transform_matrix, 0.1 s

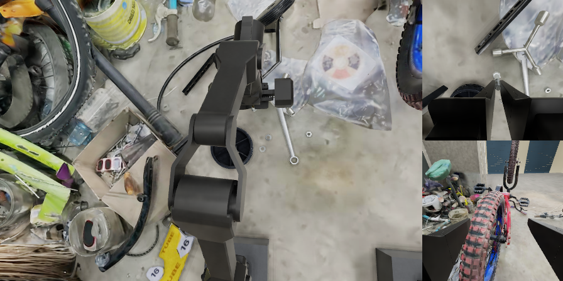R 360 -187 548, 98 2 -21, 1 -100 -2, 86. L 396 160 82, 0 0 -100, 1 -100 0, 5. Camera 179 96 743, 18 24 -95, 4 -97 -23
right matrix: 0.206 0.014 0.978 0.360 -0.014 -1.000 0.017 -0.187 0.978 -0.017 -0.206 0.548; gripper: 0.086
left matrix: 1.000 0.010 -0.002 0.396 0.010 -1.000 0.004 0.160 -0.002 -0.004 -1.000 0.082; gripper: 0.005

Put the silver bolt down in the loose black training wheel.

left matrix: 1.000 0.010 -0.003 0.396 0.010 -1.000 0.004 0.160 -0.002 -0.004 -1.000 0.082; gripper: 0.000
